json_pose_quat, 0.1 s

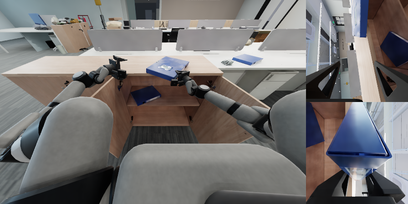R 662 -114 907, 89 46 0, -1 0 100, 37. L 620 239 973, 75 -63 -21, -16 14 -98, 89. Base. Camera 63 59 1219, 70 0 -72, 0 -100 0
{"right": {"position": [0.662, -0.114, 0.907], "rotation": [0.370, 0.365, 0.604, 0.605], "gripper": 0.037}, "left": {"position": [0.620, 0.239, 0.973], "rotation": [0.269, -0.328, 0.704, -0.569], "gripper": 0.089}, "base": [0.000, 0.000, 0.000]}

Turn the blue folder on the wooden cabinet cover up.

{"right": {"position": [0.663, -0.115, 0.912], "rotation": [0.374, 0.363, 0.598, 0.609], "gripper": 0.060}, "left": {"rotation": [0.269, -0.328, 0.704, -0.570]}, "base": [0.000, 0.000, 0.001]}
